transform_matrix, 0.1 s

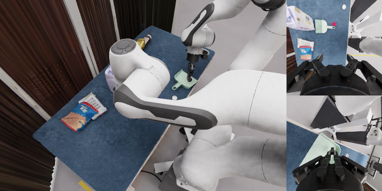R 254 -243 53, -24 50 -83, -37 75 56, 10. L 329 255 299, 1 -1 -100, -100 -3 -1, 85. Camera 75 522 936, 32 -45 -83, -81 -58 0
right matrix: -0.899 -0.366 -0.242 0.254 -0.438 0.746 0.501 -0.243 -0.003 0.556 -0.831 0.053; gripper: 0.010
left matrix: 0.033 -0.999 0.008 0.329 -0.999 -0.033 -0.014 0.255 0.014 -0.007 -1.000 0.299; gripper: 0.085

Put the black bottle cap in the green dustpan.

right matrix: -0.899 -0.365 -0.243 0.255 -0.439 0.746 0.501 -0.242 -0.002 0.557 -0.831 0.043; gripper: 0.000
